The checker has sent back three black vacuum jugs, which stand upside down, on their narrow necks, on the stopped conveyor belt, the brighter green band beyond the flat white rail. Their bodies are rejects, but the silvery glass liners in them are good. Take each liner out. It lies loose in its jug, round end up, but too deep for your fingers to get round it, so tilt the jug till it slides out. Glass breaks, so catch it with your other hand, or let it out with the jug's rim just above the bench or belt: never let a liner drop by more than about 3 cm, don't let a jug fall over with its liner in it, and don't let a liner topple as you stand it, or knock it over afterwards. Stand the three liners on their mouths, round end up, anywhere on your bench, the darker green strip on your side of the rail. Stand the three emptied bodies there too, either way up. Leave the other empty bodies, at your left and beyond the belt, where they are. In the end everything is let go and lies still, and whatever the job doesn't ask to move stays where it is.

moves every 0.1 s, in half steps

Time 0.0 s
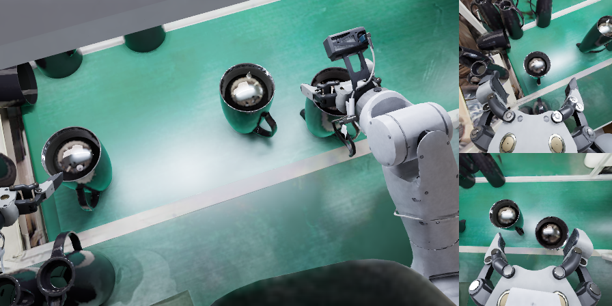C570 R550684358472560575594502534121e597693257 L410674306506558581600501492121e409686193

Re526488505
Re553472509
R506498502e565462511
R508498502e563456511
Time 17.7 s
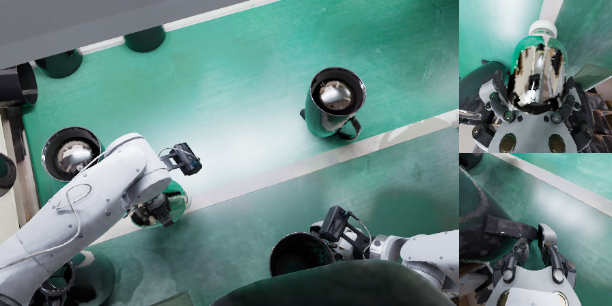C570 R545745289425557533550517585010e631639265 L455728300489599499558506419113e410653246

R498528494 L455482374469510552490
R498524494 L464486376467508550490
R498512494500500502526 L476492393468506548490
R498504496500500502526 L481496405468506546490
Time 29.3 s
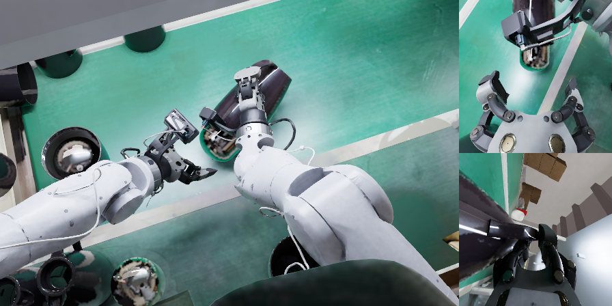C570 R510707377494506600463407503011e536637278 L480724334555562556571501430120e410631252

R542506538
R557506553498502500491e562516537
R576506566498502502491e578518540 L513514511
R590508571496506506491 L525528525500500498500
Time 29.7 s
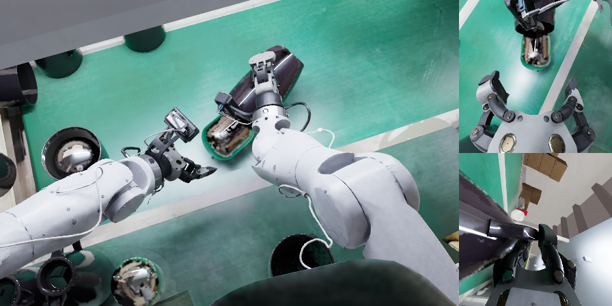C570 R520707388493507600464407504011e546640284 L481726336555562557572501430120e412633254

R582508566496504504491 L538536528
R569506559496502504491 L536536528
R554506545494502504491 L529526519
R546506534494502504491 L521516513
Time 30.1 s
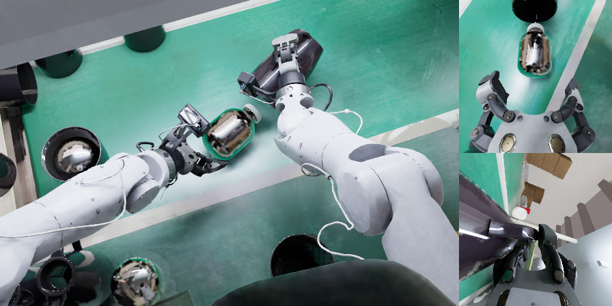C570 R532707399493509599467406507011e555643287 L486732341555562557572500430120e418639258

R525506517 L512508505
R512506505 L508502502
R500508498 L506500498
R500508498 L506498500
R500508498 L506498500
R500508496 L506498498
R500508496 L504498498
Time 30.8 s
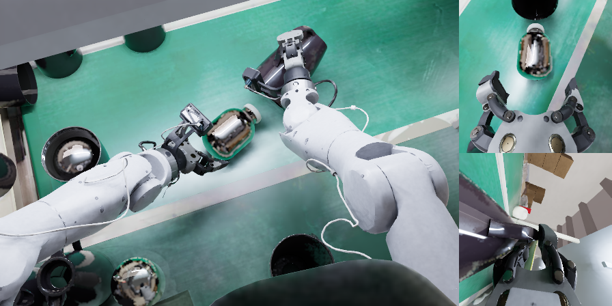C570 R534707401494510599468406507011e557644288 L487733341555562556572500430120e419640258

R500506498 L504500498
R500504498 L504500500
R500504498 L504498500
R500504498 L504498498
L506498498
L506500498
L504498500
L504498500
R514482503496500500491 L511518511500504498500
R530462504490500503491 L519538525502508498500
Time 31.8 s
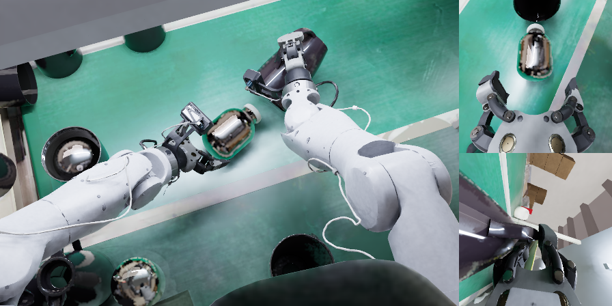C570 R536706400493513599468406510011e559639288 L488735343557561556570500429120e422642259

R556448493477500511491 L530550531
R571452478463500518491 L536550530
R582468452455500524491 L540546530
R583478432454502530491 L540544530
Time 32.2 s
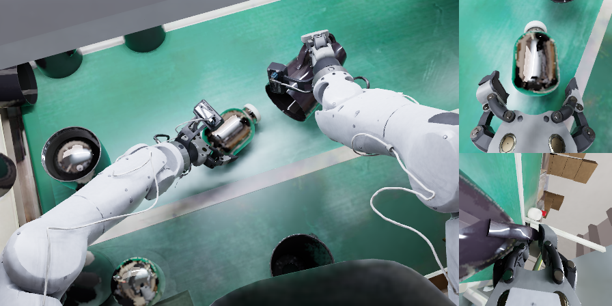C570 R548701393488539591480409536011e573617288 L494745350557561555569500428120e433652262

R579502410452502533491 L531532522
R575510398454502534491 L523522513
R566526388454502534491 L512512507498500500460
R564536385456502534491 L508504502498500500460
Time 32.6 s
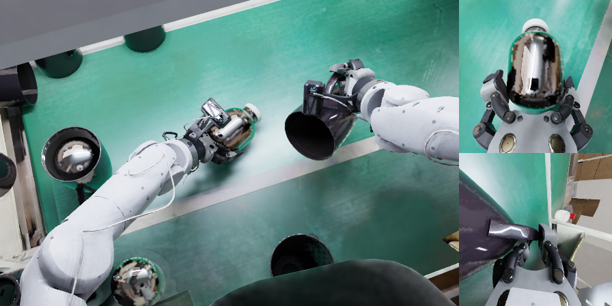C570 R561706372475564573499425566011e595604280 L497749352557561555569500428109e440657262

R554544381456500536491 L506500500500502500460
R550550381456502536491 L506502498500502500460
R540556382458502534491 L503482482490496503460
R534560380458500534491 L498462464480492505460
